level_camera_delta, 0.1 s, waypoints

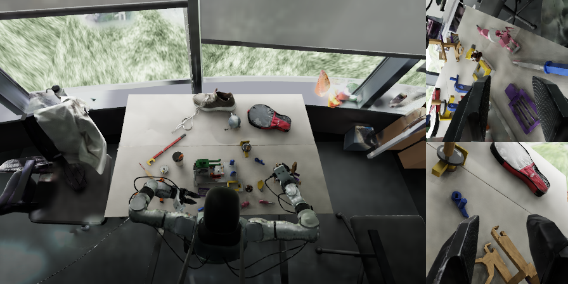R 347 999 380, -13 43 89, 82 -46 34, 41. L -57 1053 230, 89 43 -15, -44 77 -46, 36. Camera 1154, 2 89 46, 100 -2 0

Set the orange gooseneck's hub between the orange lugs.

R508502498499503498499 L480520500511507518501
